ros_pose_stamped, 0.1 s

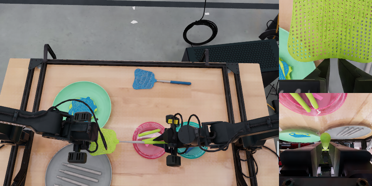R -24 -94 125, 0 80 -60, -100 1 1, 12. L -21 160 114, 0 -28 -96, -100 2 0, 11. Camera -189 -28 1021, 37 0 -93, 2 -100 1
right_pose: {position: {x: -0.0239, y: -0.0939, z: 0.1248}, orientation: {x: -0.627, y: 0.639, z: 0.317, w: 0.313}}
right_gripper: {position: 0.0122}
left_pose: {position: {x: -0.0214, y: 0.1597, z: 0.1138}, orientation: {x: 0.694, y: -0.706, z: 0.100, w: 0.099}}
left_gripper: {position: 0.0109}

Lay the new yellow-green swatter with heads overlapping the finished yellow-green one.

right_pose: {position: {x: -0.0242, y: -0.0797, z: 0.1279}, orientation: {x: -0.624, y: 0.635, z: 0.324, w: 0.320}}
right_gripper: {position: 0.0000}
left_pose: {position: {x: -0.0212, y: 0.1464, z: 0.1150}, orientation: {x: 0.694, y: -0.706, z: 0.100, w: 0.099}}
left_gripper: {position: 0.0103}
